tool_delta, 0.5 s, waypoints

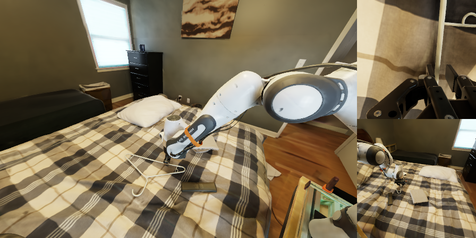R -33 627 489, -7 100 2, -21 0 -98, 24. Camera 641, 3 52 86, 100 -6 0

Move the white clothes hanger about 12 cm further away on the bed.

R500501509501501501498
